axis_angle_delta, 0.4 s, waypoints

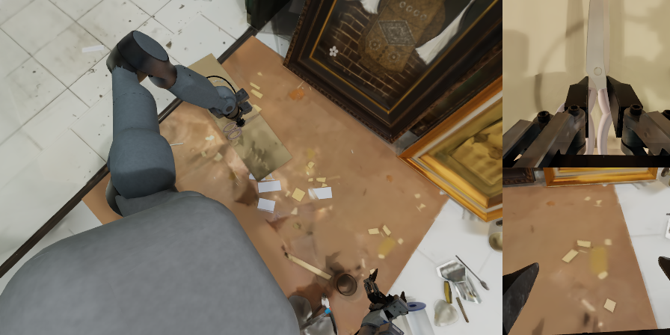R 433 -332 240, 81 21 -55, 25 -97 0, 101. L 370 489 56, 24 1 -97, 5 -100 1, 16. Camera 108 11 1199, 15 23 -96, 84 -55 0

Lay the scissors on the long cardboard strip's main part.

left position: -0.2 3.5 -3.3; rotation: 0.24 0.14 0.96 2.7; gripper: 0.0
